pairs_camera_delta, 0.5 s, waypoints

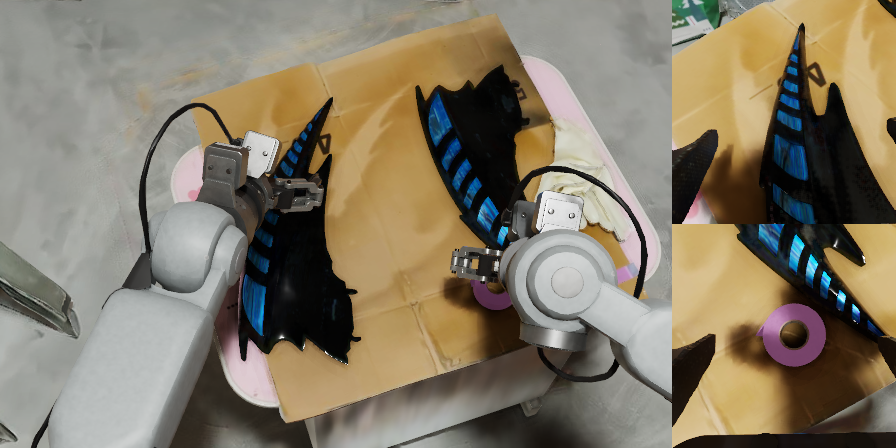R 211 57 1039, 5 5 100, 99 15 -6, 100. L -74 -74 1107, 22 -31 92, 96 24 -15, 100. Camera 1039, 0 -47 -88

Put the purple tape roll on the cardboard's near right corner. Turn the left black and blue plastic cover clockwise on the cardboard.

R: position x=-3 y=+6 z=+13 rotation rx=-2.9 ry=+2.4 rz=+3.0 | L: position x=+13 y=-6 z=+30 rotation rx=-2.6 ry=+0.7 rz=+1.9
